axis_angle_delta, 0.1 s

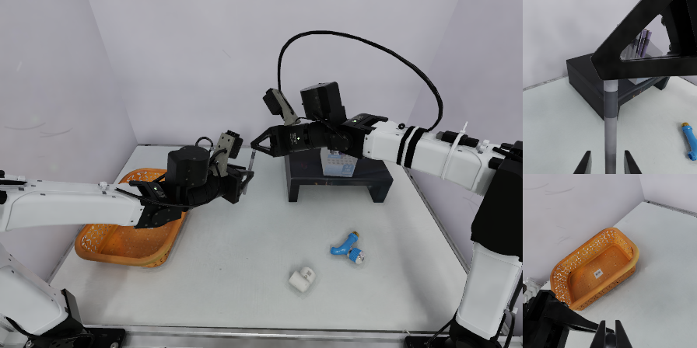R 357 29 301, 31 86 -40, 76 -48 -43, 7. L 325 53 237, 73 -62 -27, -63 -77 8, 25. Camera -169 10 668, 75 1 -66, 2 -100 1

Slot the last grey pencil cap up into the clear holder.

right position: 0.2 -0.3 0.0; rotation: -0.44 -0.48 -0.76 0.5; gripper: 0.0
left position: -1.9 1.8 1.1; rotation: 0.00 0.00 1.00 0.5; gripper: 2.6
